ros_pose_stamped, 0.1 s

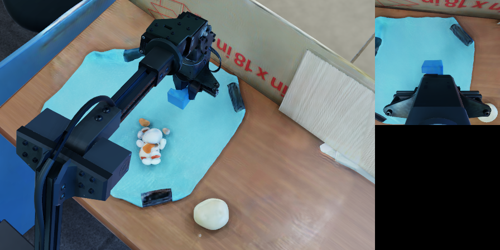R 369 87 89, -1 1 -100, 12 -99 -1, 16. Camera 50 -192 847, 32 28 -90, 66 -75 0
pose: {position: {x: 0.3687, y: 0.0865, z: 0.0887}, orientation: {x: -0.998, y: -0.061, z: 0.003, w: 0.003}}
gripper: {position: 0.0155}

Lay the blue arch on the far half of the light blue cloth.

pose: {position: {x: 0.3729, y: 0.1196, z: 0.0880}, orientation: {x: -0.993, y: -0.122, z: 0.003, w: 0.003}}
gripper: {position: 0.0000}
